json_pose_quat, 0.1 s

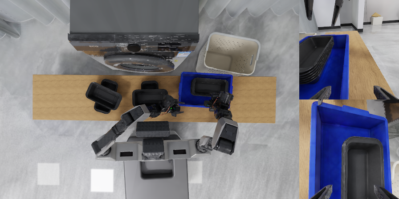R 276 -388 492, 35 4 -93, 93 -10 35, 51. L 218 -217 425, -7 -85 -53, -99 11 -5, 51. Camera 298 -15 1600, -1 2 -100, -4 -100 -2
{"right": {"position": [0.276, -0.388, 0.492], "rotation": [0.106, 0.726, 0.664, 0.146], "gripper": 0.051}, "left": {"position": [0.218, -0.217, 0.425], "rotation": [0.348, 0.575, -0.659, 0.339], "gripper": 0.051}}

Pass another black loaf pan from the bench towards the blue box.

{"right": {"position": [0.274, -0.388, 0.501], "rotation": [0.104, 0.727, 0.663, 0.142], "gripper": 0.052}, "left": {"position": [0.223, -0.140, 0.436], "rotation": [0.291, 0.588, -0.672, 0.343], "gripper": 0.052}}
